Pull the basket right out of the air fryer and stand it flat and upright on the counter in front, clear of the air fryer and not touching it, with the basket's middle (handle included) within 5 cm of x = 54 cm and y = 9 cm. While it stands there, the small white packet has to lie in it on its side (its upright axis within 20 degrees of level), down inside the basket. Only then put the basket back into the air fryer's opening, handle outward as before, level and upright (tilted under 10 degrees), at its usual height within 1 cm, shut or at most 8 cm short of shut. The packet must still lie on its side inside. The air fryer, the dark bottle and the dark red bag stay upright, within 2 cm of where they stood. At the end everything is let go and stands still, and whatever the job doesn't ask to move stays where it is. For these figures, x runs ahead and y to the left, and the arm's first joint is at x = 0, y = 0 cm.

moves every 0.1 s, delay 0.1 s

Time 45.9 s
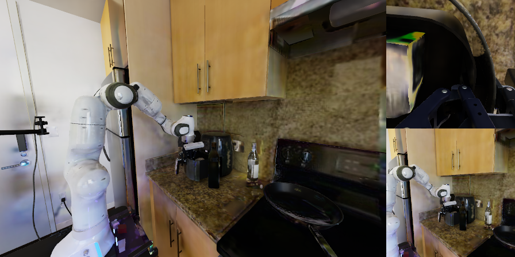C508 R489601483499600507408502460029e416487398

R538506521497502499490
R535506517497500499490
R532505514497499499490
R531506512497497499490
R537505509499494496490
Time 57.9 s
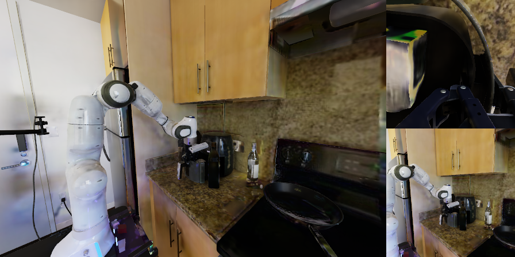C508 R494602475501599511420507441031e415485394

R498499499
R498500501
R498500502
R499500502
R499500502
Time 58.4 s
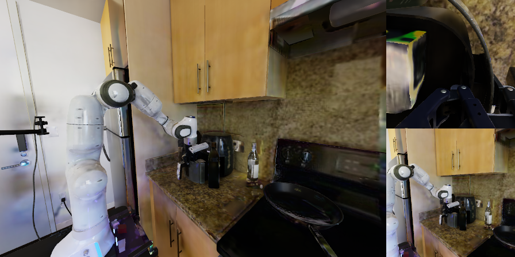C508 R493601474500599510420506441031e415485393

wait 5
R503499499
R504499497
R505499495
R507499494
R508500492
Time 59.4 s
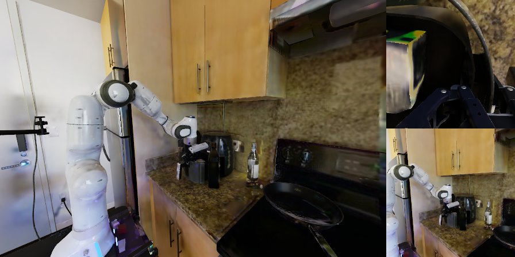C508 R493601474500599510420506441031e415485393

R509500491
R508500492
R506500494
R506500494
R506501494
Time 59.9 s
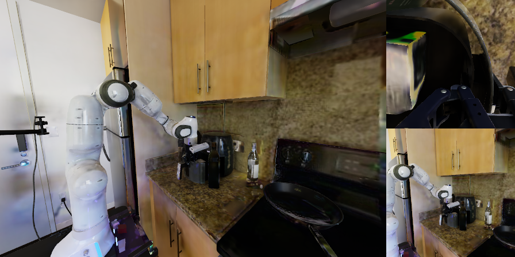C508 R494601473500599510420506440030e415485393

R506501494
R506501494
R506501495
R505501496
R504501498
R502501500
hold
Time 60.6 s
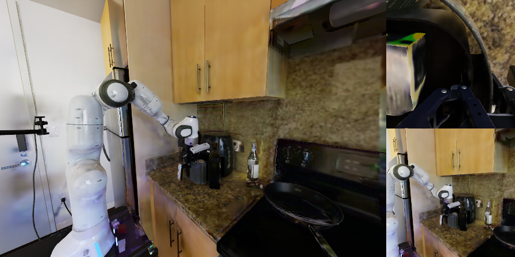C508 R495601471500599510420506441030e415485393

R500500502
R500500502
R500500502
R500500502
R500500502
R500500502
R500500502
R500500502
R498501506500503500490
R496501509499506500490
R494501516499507500490
R494501522499508500490
R496502526499507500490
